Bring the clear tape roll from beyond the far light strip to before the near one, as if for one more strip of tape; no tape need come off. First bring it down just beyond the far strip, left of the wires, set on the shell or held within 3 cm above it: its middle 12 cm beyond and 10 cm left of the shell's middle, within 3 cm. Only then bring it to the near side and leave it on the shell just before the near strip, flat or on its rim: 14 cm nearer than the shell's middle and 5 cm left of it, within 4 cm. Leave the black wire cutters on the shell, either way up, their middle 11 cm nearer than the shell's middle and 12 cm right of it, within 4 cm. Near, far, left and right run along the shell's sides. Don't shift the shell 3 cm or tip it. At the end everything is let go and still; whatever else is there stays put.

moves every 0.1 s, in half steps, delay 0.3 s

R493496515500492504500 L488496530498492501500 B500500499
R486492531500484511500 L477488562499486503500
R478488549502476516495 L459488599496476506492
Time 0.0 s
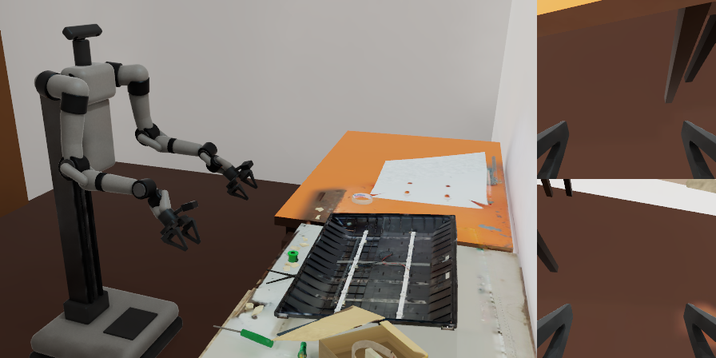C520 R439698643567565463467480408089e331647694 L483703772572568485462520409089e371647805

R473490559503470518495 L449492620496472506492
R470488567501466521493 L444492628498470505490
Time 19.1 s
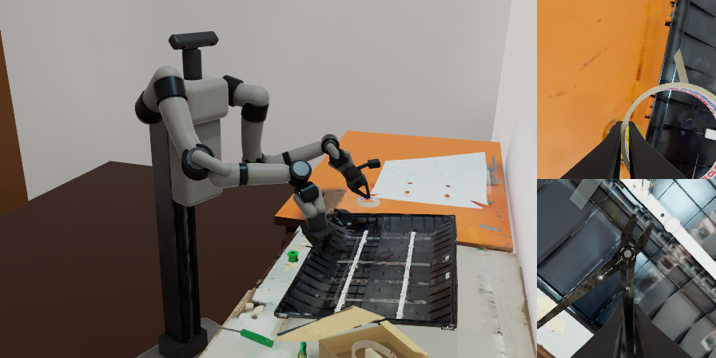C520 R540685604520597510545500411009e451612603 L591684705559580494491499400006e486652713

L496488376499514496495e500494436
L497490374499514496495e500490429
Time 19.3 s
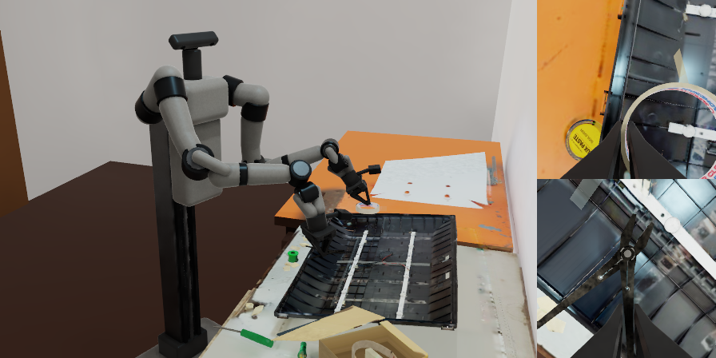C520 R540685604520597510545500411009e451612603 L589684692558581490485499401006e485652709

L495494390496514498495
L495496409496512498495
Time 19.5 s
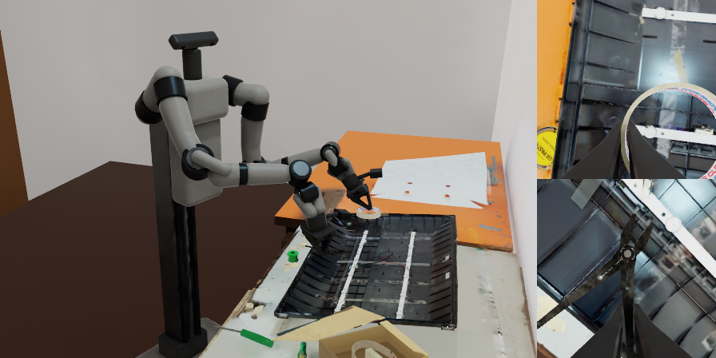C520 R540685604520597510545500411009e451612603 L589682681560579489480501402006e486651704

L503496458
L503498485e498496483
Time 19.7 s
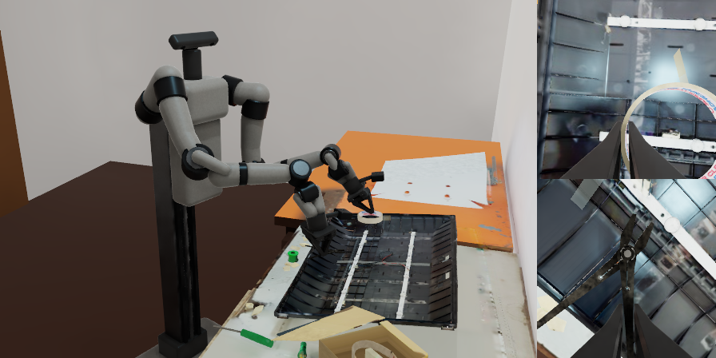C520 R540685604520597510545500411009e451612603 L588682668559579484475499403006e486650699

L504496499
L502496493
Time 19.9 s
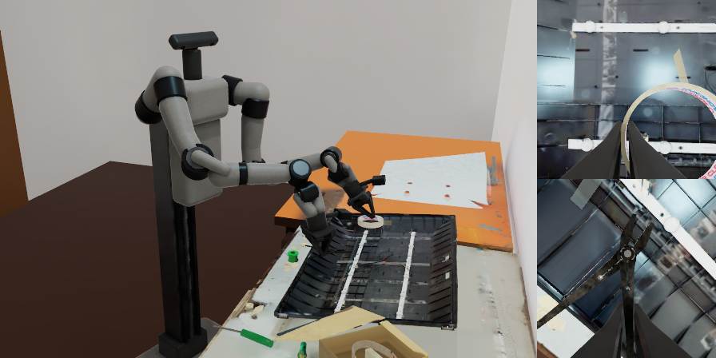C520 R540685604520597510545500411009e451612603 L588682663559579482472499404006e486650697

L500498494
L502496496
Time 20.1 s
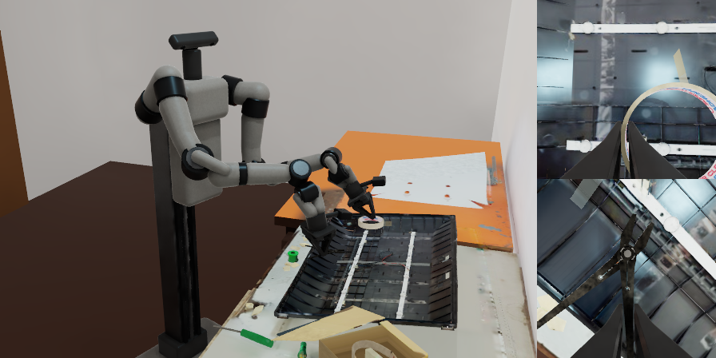C520 R540685604520597510545500411009e451612603 L588682664559579484473500404006e486650696

L503496497
L502498496
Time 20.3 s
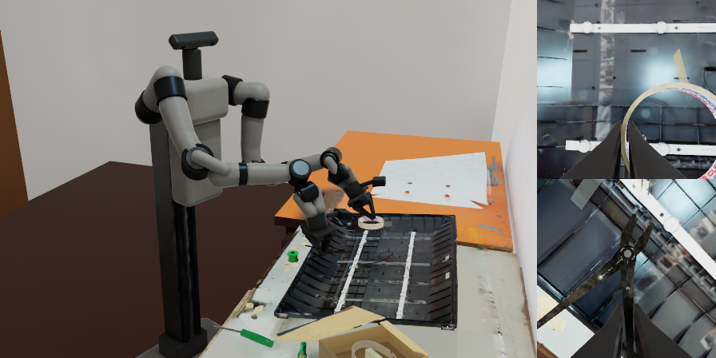C520 R540685604520597510545500411009e451612603 L588682663559579484473500404005e486650695

L502498496
hold
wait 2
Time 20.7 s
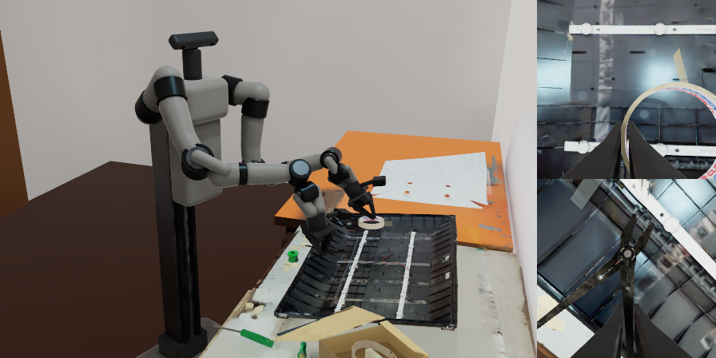C520 R540685604520597510545500411009e451612603 L588682663560579483473500404005e486650695

B505497499
B509495499
B513493499
B516492499
B517491499
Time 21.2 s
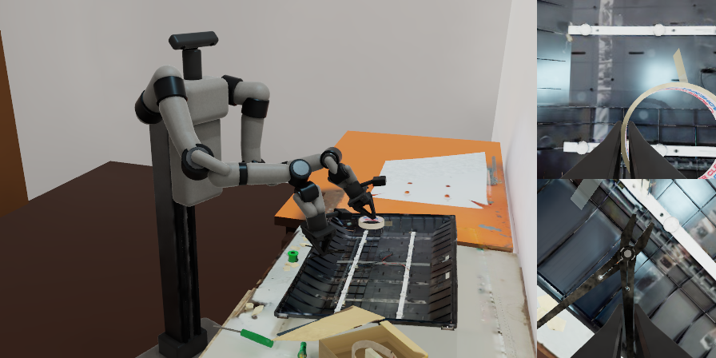C520 R540685604520597510545500411009e451612603 L588682662560579483473500404005e486650694

B517491499
B517491499
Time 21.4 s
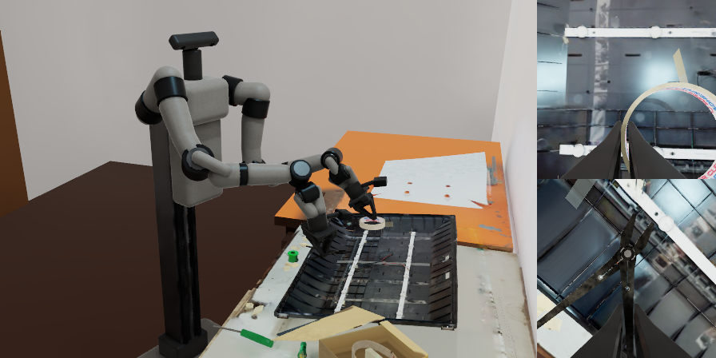C520 R541685602520597510545500411009e452612601 L589682660560578483473499404005e487650693

B517491498
B517491498
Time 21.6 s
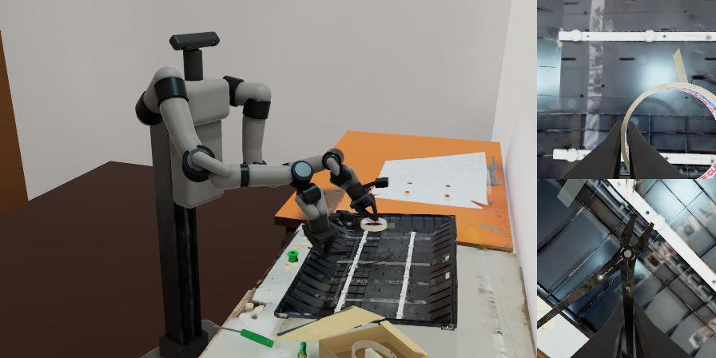C520 R542685599520597510545500410009e453612598 L590682658560578483473499404005e487650690

B517491499
B517491498
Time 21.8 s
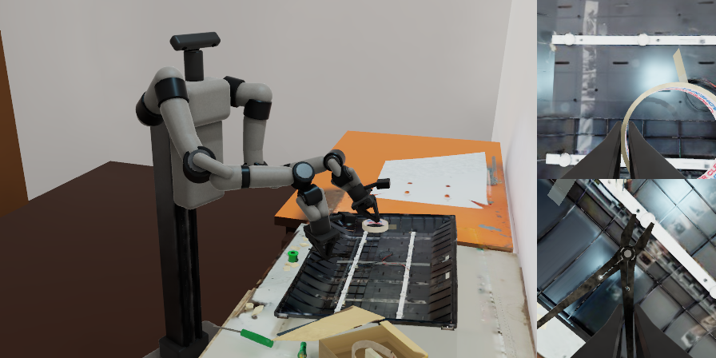C520 R542685597520597510544500410009e453612596 L591682655560578483473499404005e488650688

B517491498
B517491498
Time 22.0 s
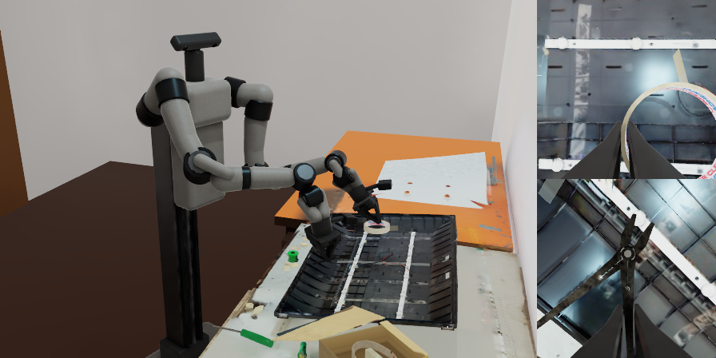C520 R543685594520597510544500410009e454612594 L591682653559578483473499404005e489650686

B517491499
B517491499
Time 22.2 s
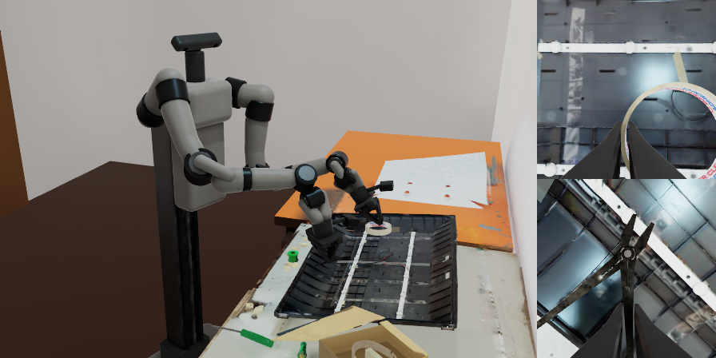C520 R544685592520597510544500410009e455612591 L592682650559578483472499404005e490650683

B517491499
B517491498
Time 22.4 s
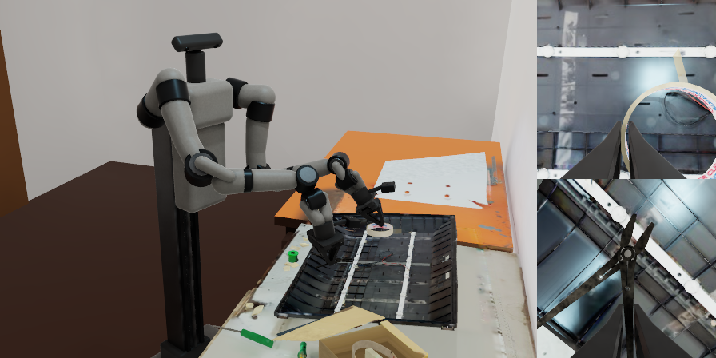C520 R544685589520597510544500410009e455612589 L593682648559578482472499404005e491650681

B512493499
B508496499
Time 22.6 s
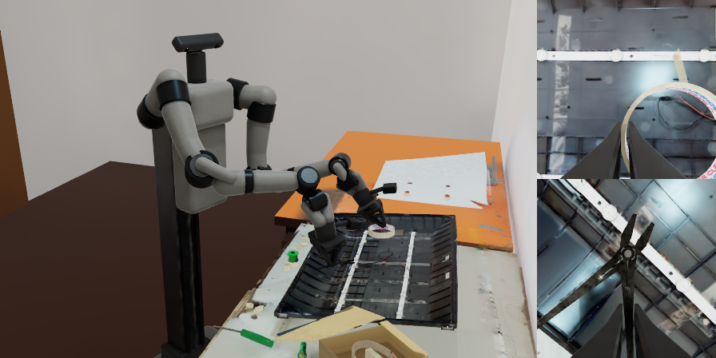C520 R545685587520597510544500410009e456612587 L594682645559578482472499404005e491650678

hold
hold
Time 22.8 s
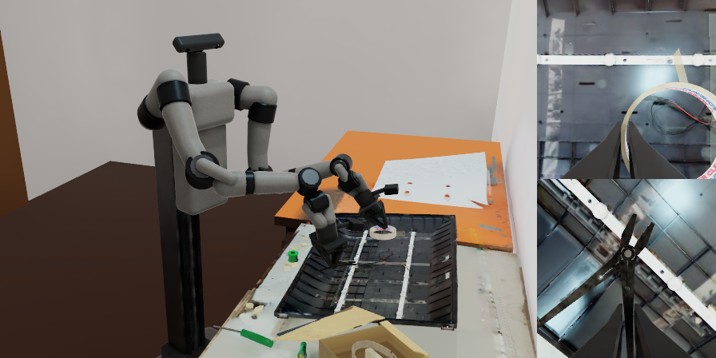C520 R546685584520597510544500410009e456612585 L594682643559578482472499404005e492650676

hold
hold
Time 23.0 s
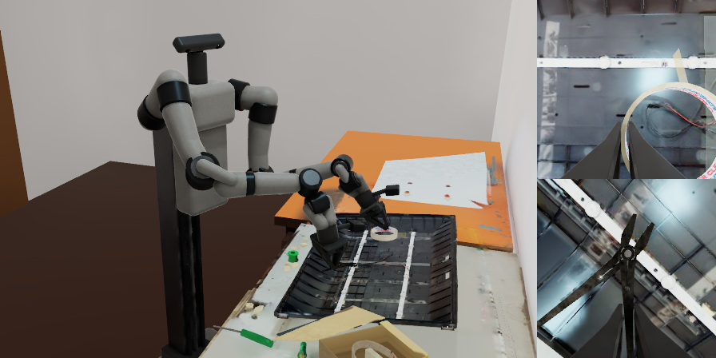C520 R546685584520597510544500410009e457612584 L595682642559578482472499404005e492650675

R501514502 L526502493500500497495
R500528503 L551504485499500496495
R498536501 L576504481499500493495
R501536502 L589502480498498489495
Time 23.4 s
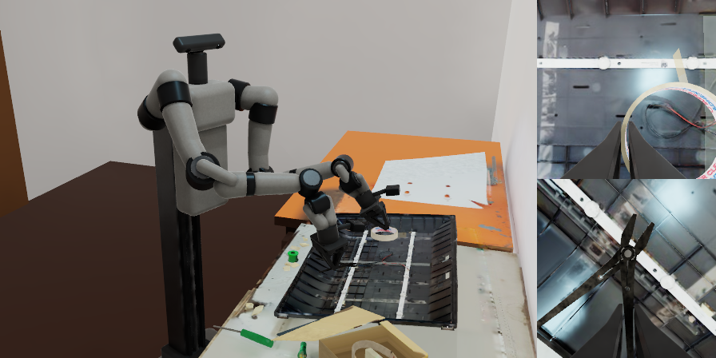C520 R546685584520597510544500410009e457612584 L596682641560578482472499404005e494649675

R502532499 L586504480498500489495e554460468
R504528499 L580506482499500490495e553456469
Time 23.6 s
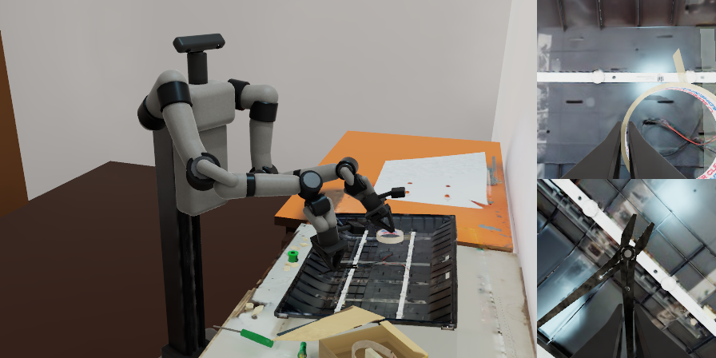C520 R546688584520597511544501410009e457613585 L603683638561577481472498404005e498647673

R502526499 L562516485
R502524499 L545524482
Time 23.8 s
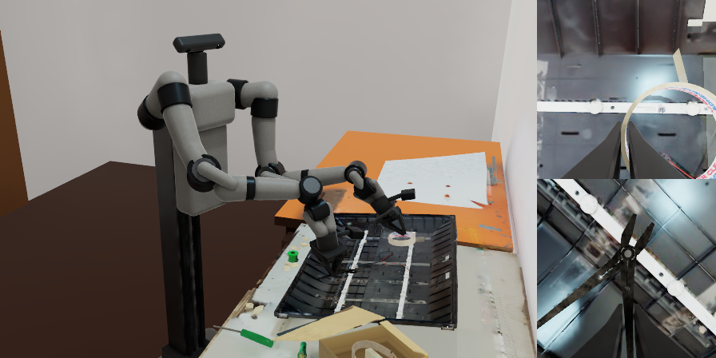C520 R546691584520597511544501410009e457614586 L612684636565574480471499404005e504643670

R503518497 L533526495
R503514497 L522526504
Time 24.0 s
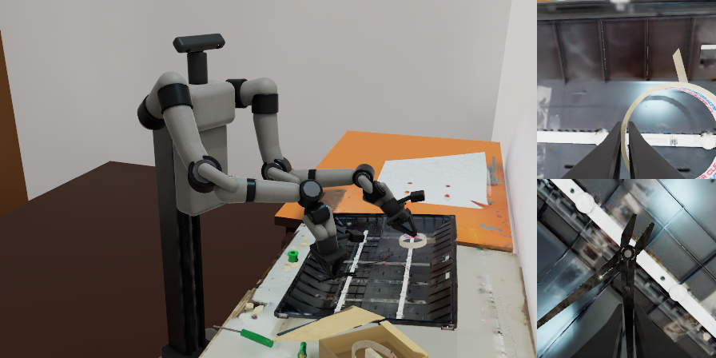C520 R546694584520597511544501410009e458615586 L618686634566572480472500404005e508639668

R503508500 L514512509
R502504499 L508504509
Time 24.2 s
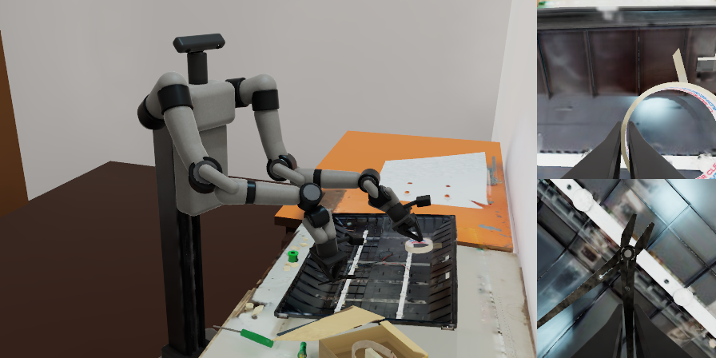C520 R546695584520597511544501410009e458616587 L621689632566572479471499404005e512636666

R502502496 L505500509
R502502496 L504500510
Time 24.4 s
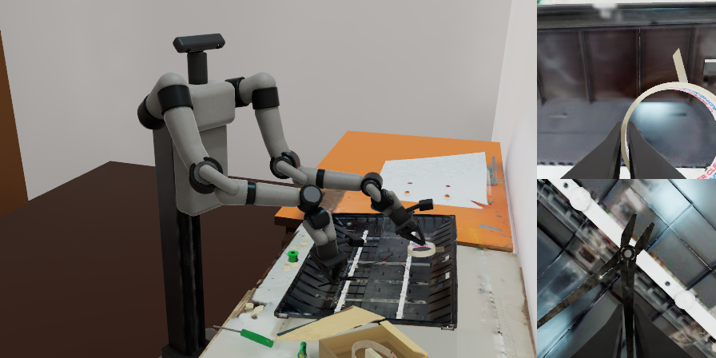C520 R546696584520597511544501410009e458616587 L622691632566572479471499404005e513634666

R502502496 L502502511
R502502496 L502502511
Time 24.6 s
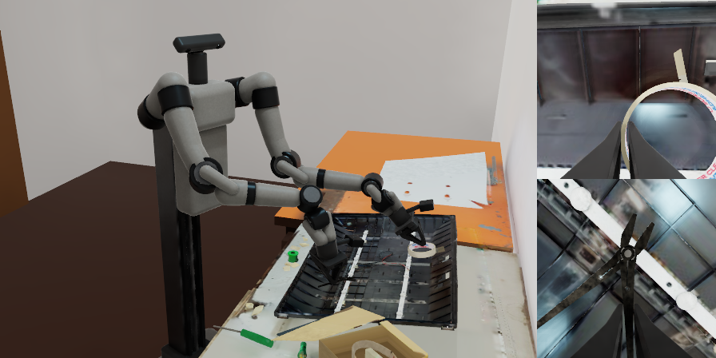C520 R546696584520597511544501410009e458616587 L622690631566572479471499404005e514634666

L501504510
L500502506
